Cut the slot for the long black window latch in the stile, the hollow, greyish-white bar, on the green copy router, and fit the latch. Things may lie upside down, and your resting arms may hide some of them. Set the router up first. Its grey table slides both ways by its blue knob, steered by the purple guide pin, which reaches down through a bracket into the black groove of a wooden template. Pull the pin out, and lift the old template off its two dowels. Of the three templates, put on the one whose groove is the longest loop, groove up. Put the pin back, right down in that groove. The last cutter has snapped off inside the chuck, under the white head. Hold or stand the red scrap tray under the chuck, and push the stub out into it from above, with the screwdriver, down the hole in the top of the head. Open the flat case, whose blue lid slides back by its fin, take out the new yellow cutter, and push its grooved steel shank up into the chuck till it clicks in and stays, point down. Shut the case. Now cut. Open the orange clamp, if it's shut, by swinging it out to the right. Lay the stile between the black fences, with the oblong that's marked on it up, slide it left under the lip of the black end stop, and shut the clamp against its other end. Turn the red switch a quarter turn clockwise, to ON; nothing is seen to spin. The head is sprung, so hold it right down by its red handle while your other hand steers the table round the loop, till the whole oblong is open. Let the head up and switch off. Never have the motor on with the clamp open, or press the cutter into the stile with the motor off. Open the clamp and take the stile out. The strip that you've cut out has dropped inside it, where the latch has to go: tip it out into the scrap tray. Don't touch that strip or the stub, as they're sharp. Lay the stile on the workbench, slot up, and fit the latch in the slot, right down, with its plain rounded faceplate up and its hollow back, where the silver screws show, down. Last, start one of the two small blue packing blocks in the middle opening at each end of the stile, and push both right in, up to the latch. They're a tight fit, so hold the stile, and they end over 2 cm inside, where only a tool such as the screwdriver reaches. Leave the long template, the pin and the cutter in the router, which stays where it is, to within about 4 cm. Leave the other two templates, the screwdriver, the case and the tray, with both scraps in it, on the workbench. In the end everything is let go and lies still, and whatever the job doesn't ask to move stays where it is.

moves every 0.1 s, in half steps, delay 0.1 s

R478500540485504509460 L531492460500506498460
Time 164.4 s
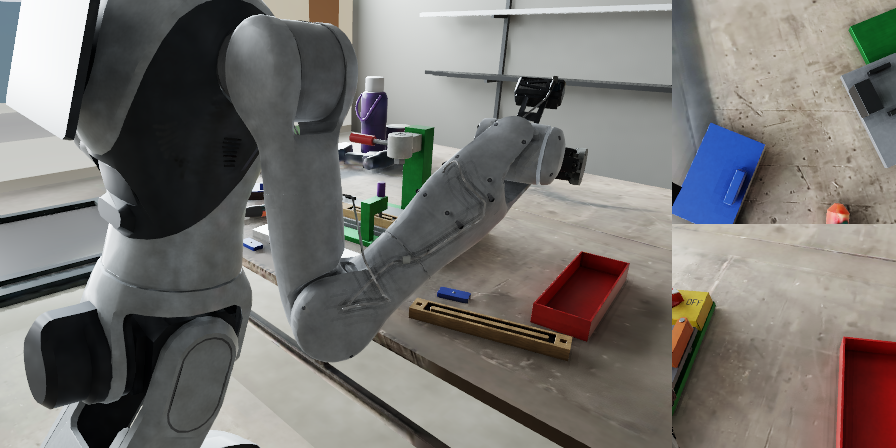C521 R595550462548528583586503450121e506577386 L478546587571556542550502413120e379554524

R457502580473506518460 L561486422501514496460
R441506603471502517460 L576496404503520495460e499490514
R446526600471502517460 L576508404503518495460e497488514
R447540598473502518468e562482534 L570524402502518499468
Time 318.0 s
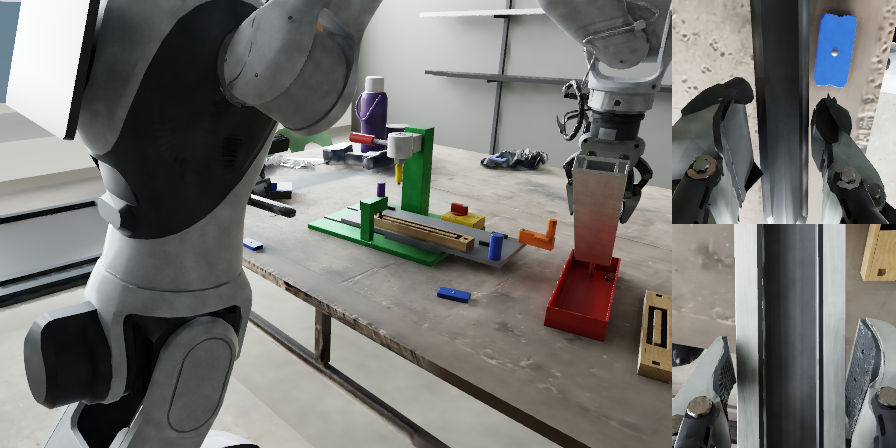C521 R597561416498600501585502447060e534450413 L464587517537589475437504423028e369497545

R478468464
R480468458
R479466460e471478443
R479466460e470478437
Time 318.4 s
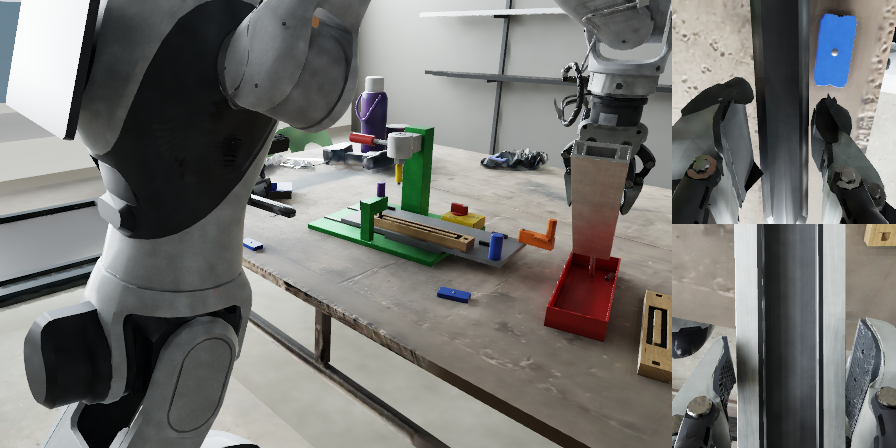C521 R591554407498600500585502447060e528444404 L464587517537589475437504423028e369497545

R478468466
R479468462
R486480474
R497492489e493498478
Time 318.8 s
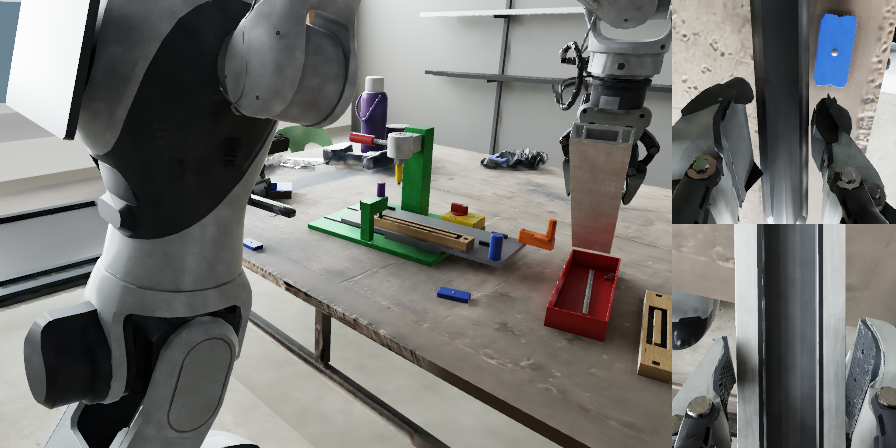C521 R587549402498600502585502447060e523441397 L464587517537589475437504423028e369497545

Re500500482
hold
hold
hold
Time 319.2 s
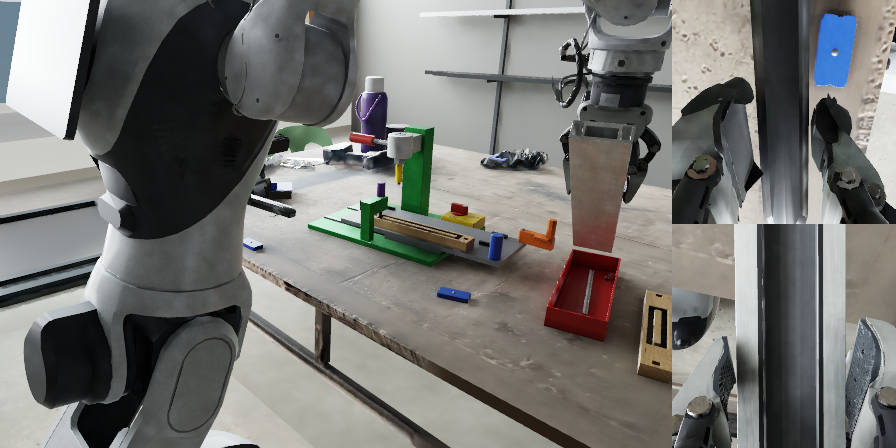C521 R587548401499600502585502447060e523441392 L464587517537589475437504423028e369497545

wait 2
R487526517509478496490
R472554536518456492490
R447568557525450498490
R438566567527450499490e516530405
R429560579526452502490e522536419
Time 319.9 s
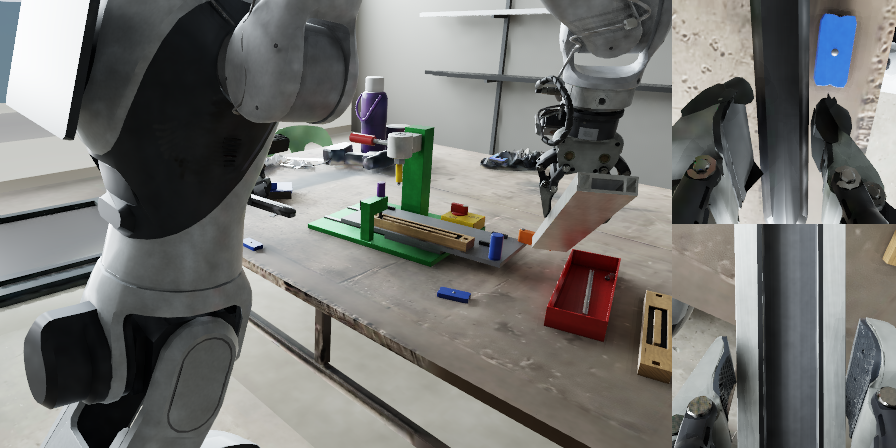C521 R581559408501599513597502475060e524444383 L464587517537589475437504423028e369497545

R422554590526454504490
R422552590521458505490
R418550587521460507490
R417550586519460507490
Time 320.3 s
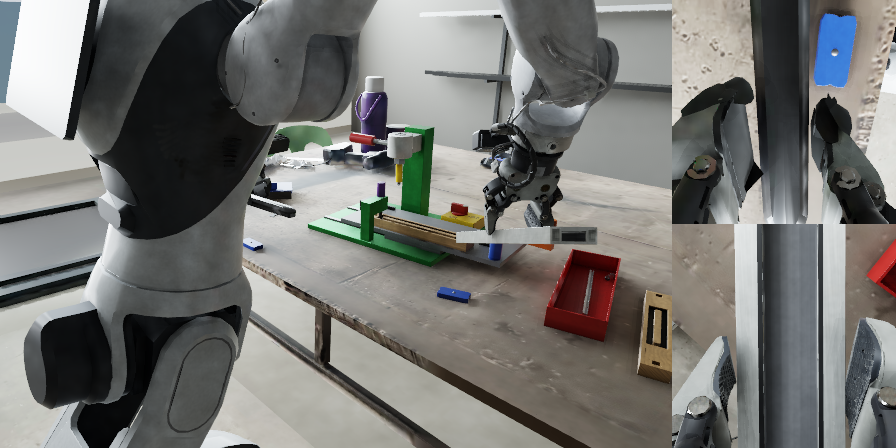C521 R567571424492596528600505508060e531451371 L464587517537589475437504423028e369497545

R415548586518462509490
R412546587518464511490
R413546585518464511490
R411546585518464511490
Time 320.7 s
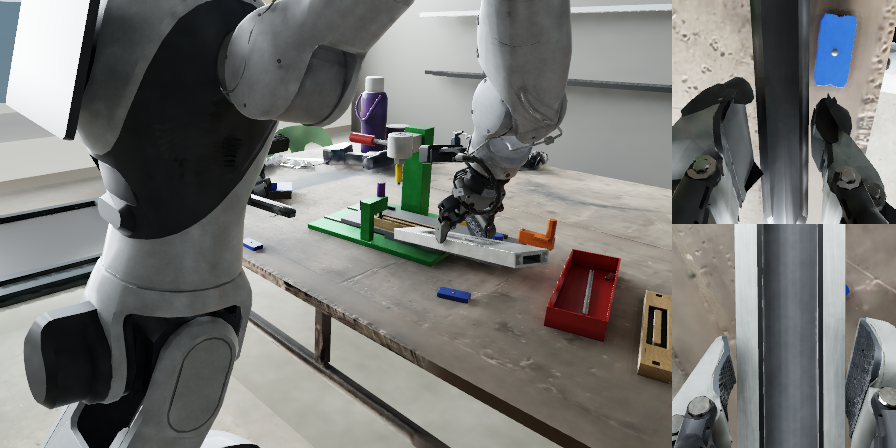C521 R551580441480591536593507536060e542462371 L464587517537589475437504423028e369497545

R411546585516464510490
R411546585514466510490e562560567
R411544583514468510490
R409542582514468510490
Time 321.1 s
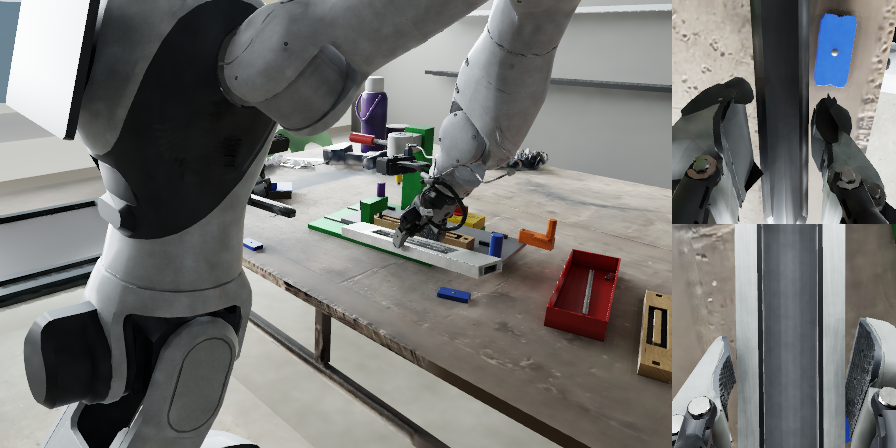C521 R533590461464585540579505561060e556475384 L464587517537589475437504423028e369497545

R411540583513468507490
R409536582511472507490
R407532584511476507490e518560593
R407520584505486505490e508556584
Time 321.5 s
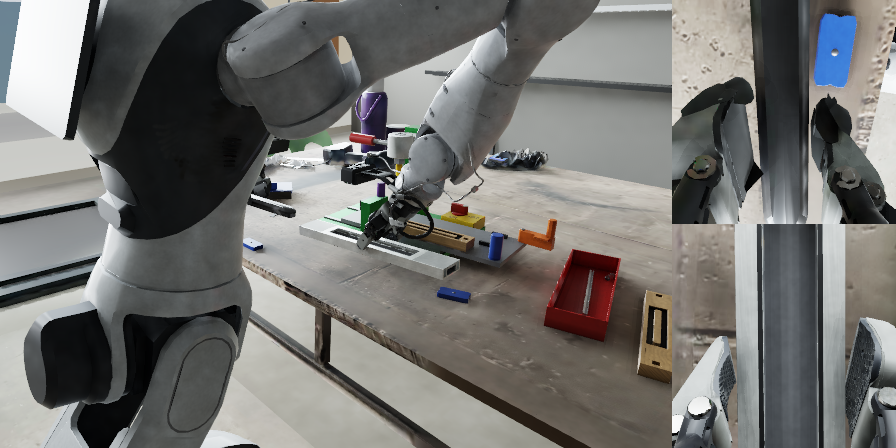C521 R516597478454580539565501576060e561484404 L464587517537589475437504423028e369497545

R409510584501494504490
R431520561
R456540536
R478544513
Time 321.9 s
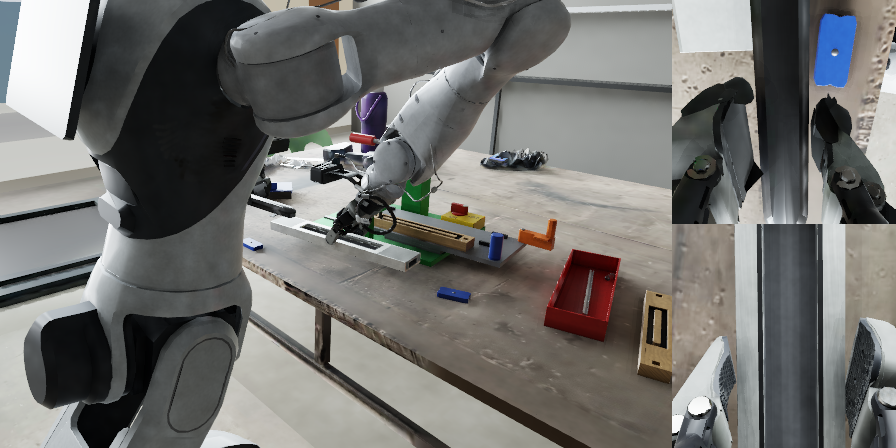C521 R504603491452579538563501577060e561493417 L464587517537589475437504423028e369497545

R486534505e504538509
R494518500501500502514e504526499
R496504501501502502513
R498500500500500502511
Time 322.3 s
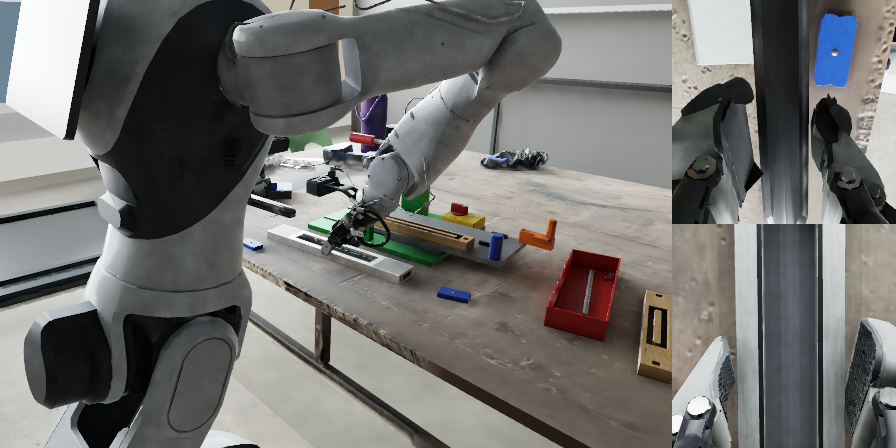C521 R502607492452579539563501577069e561498420 L464587517537589475437504423028e369497545

R497502497
hold
R496500499
R496500499
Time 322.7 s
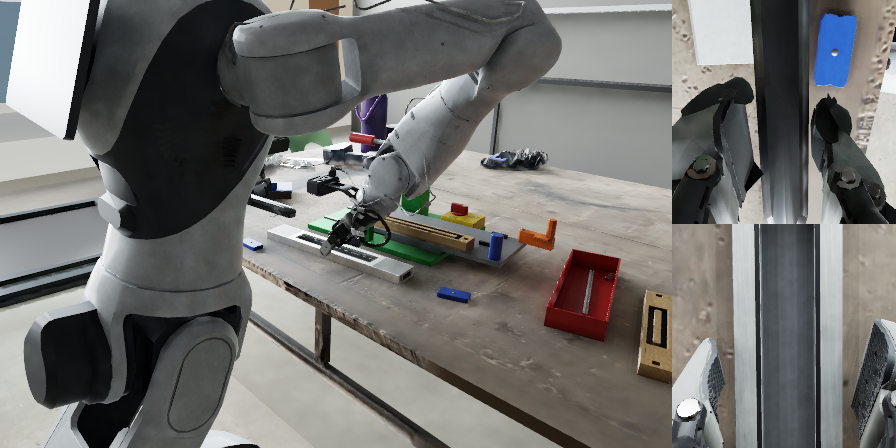C521 R502607492451579538563501578072e561496418 L464587517537589475437504423028e369497545

R497500497
R497502497
R497502497
R497502497
R497502497
R497500497
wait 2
R508462492
R517422482499498498500
R555436462498496493473
R583470438496492491473e510476410
R599494426495492488484e512496404
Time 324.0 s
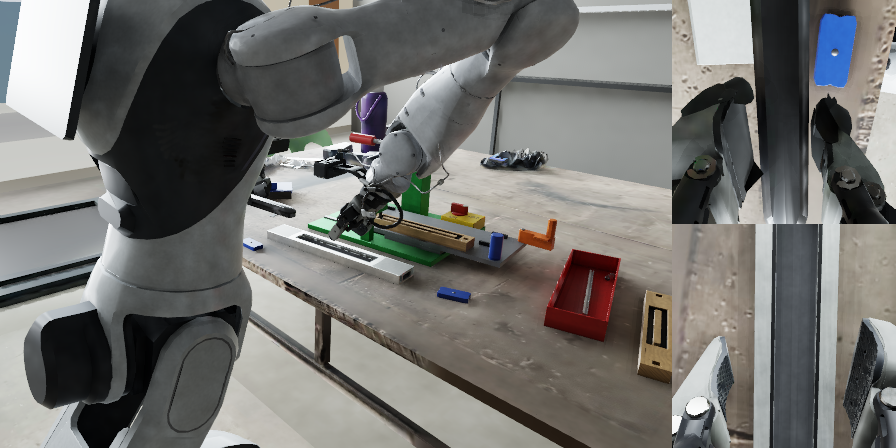C521 R509596485452581534560502580055e562489410 L464587517537589475437504423028e369497545

R596498429494494490500
R598500430494494490500
R600500428494494490500
R600500428494494490500e495512420
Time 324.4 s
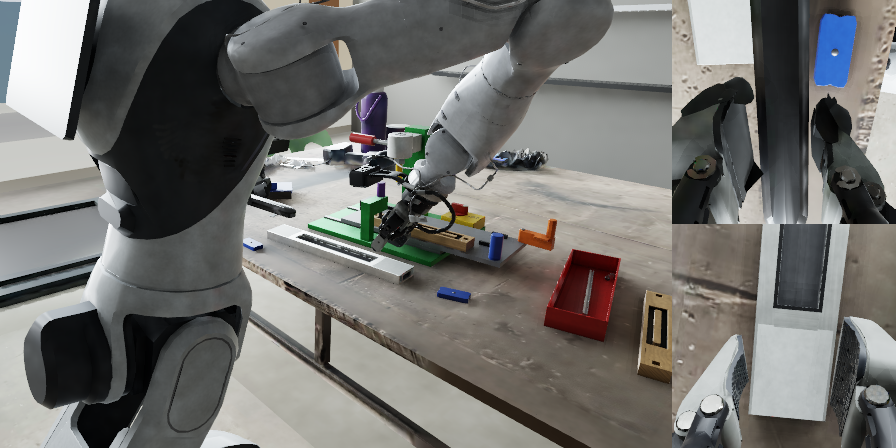C521 R531596467456586526554502584046e562489391 L464587517537589475437504423028e369497545

R600498428495494488500e492516424
R598498432497494489500
R596498429496492491500
R599500428494494490500
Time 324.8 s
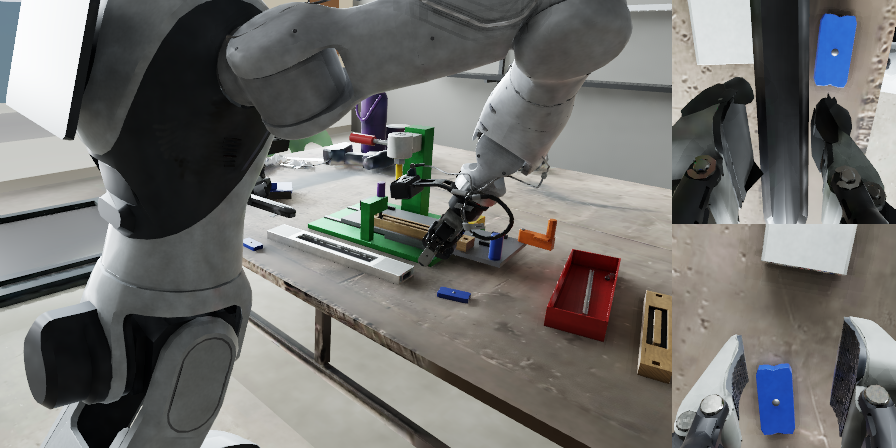C521 R551596451460590519547502588046e561491379 L464587517537589475437504423028e369497545

R599500428494494490500
R558498459498498493500e495492488
R519500490e499488504
hold
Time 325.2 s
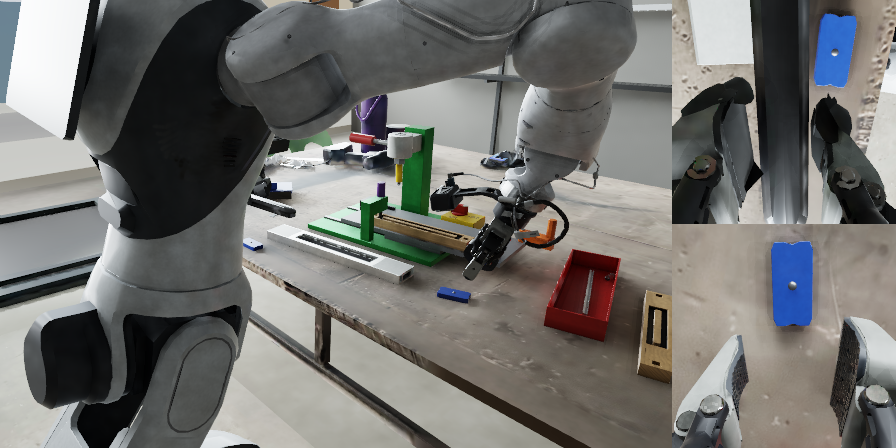C521 R563596442465592516545502589046e559491374 L464587517537589475437504423028e370497545

hold
hold
R497512503 L521506489502500499490
R493524504 L544510480507500496490
R491530504 L549514471507502496490
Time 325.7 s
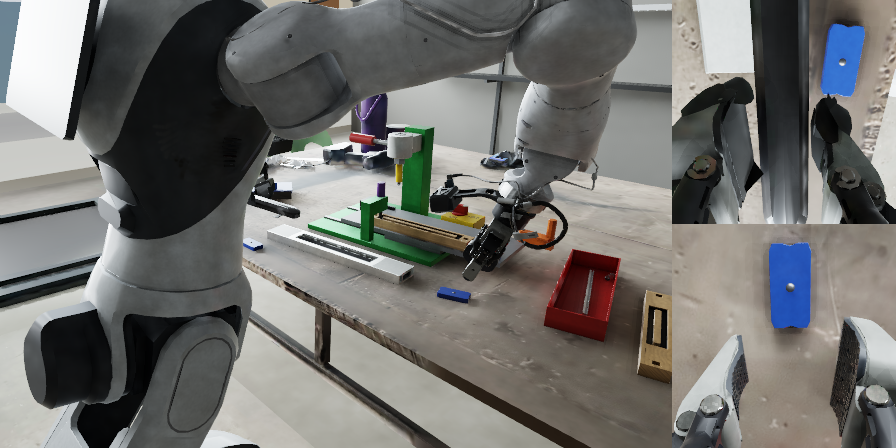C521 R563598442465592516545502589046e560491375 L468588517539589477438507422028e374495547

R493530504e508484543 L548514467507502498490
R495528503e509478548 L550514467507502498490
R500526494 L551514468507504496490
R500524498 L551516469507504496490e582512518
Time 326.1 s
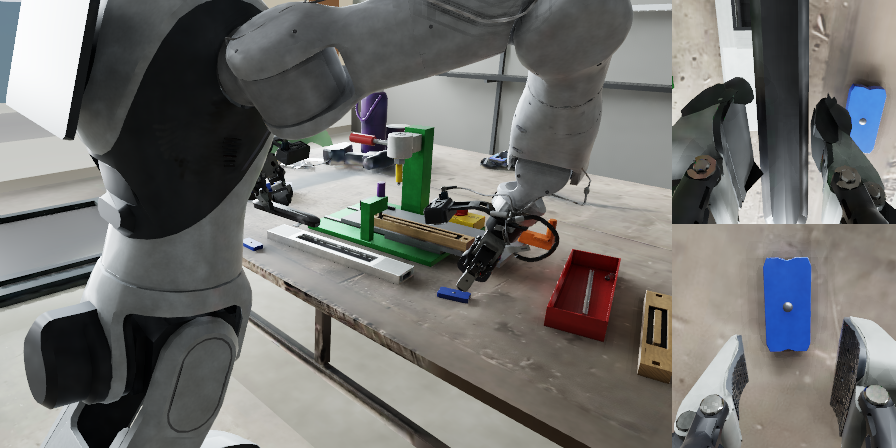C521 R562604443465592516545501589046e561489382 L480590510542589483438514423028e395491555

R498526500 L551514469507502496490e579520514
R498518501e505494530 L551514469507500496490
R498512500e502488532 L551514468505502495490
R503510495 L551514469507502496490
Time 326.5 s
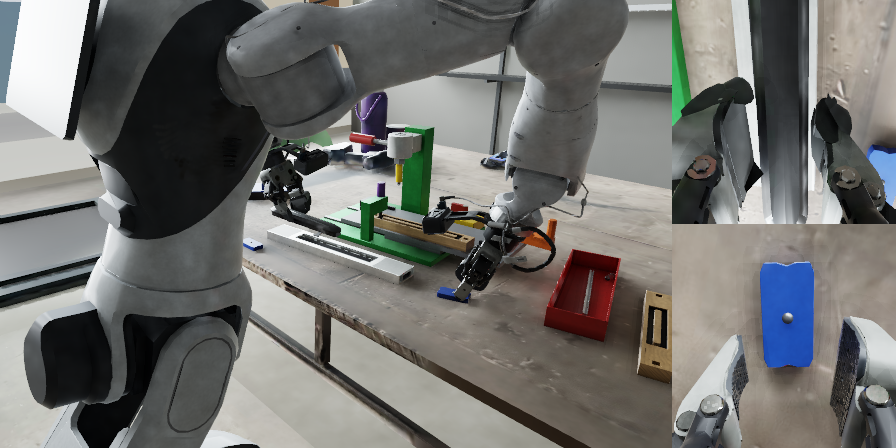C521 R561608444464592516545502589046e562489386 L491593505545588488438521424028e412493557

R503512497 L553514470507502496490
R500508498500500502460 L553524468507502496490
R500504500500500502460 L553536470510500494490
R502500500500500500468e500490515 L528524480505502497490e541534492
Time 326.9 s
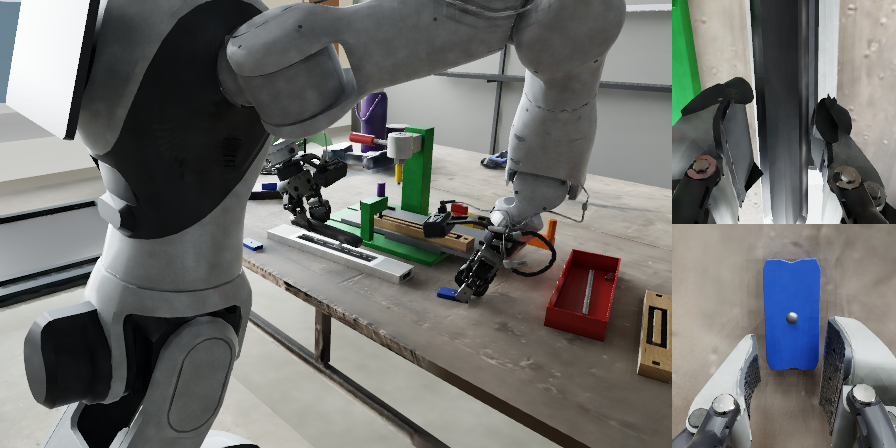C521 R561609443464592516545502589029e562489388 L501596500548587493439527426028e425496556

R502500500500500498475e499490514 L506508491e506520500
R502500499499500498475
R500500498498500500475
hold
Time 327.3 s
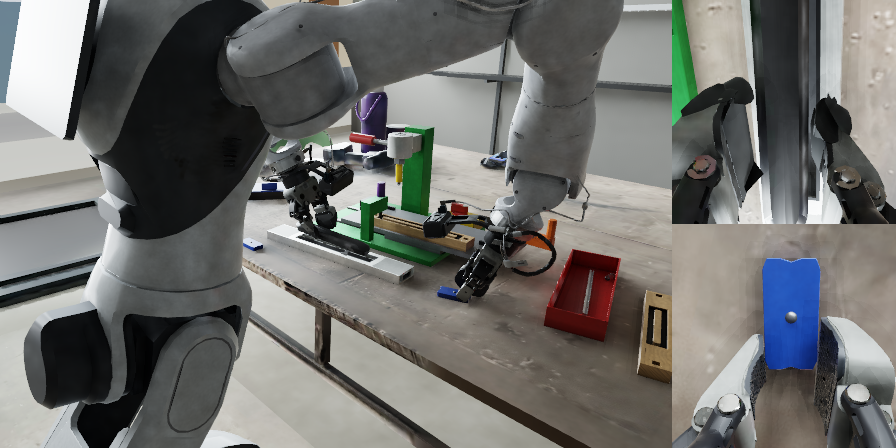C521 R561609443464592516545502589026e562488390 L503598499549587493439528426028e430499555

hold
hold
L502506500500498500490
L504510501
L502512499
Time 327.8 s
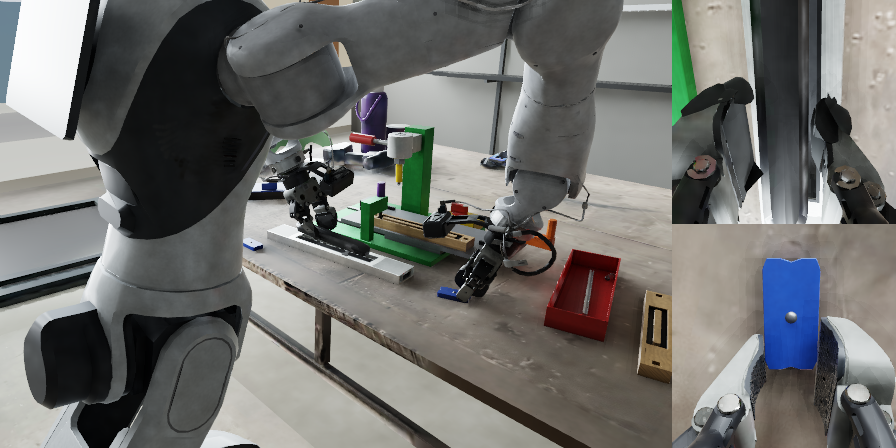C521 R561609443464592516545502589026e562488390 L503599499548587494439528426028e430500555

L503512497
L498510493
L492506490
L493502494490500508490
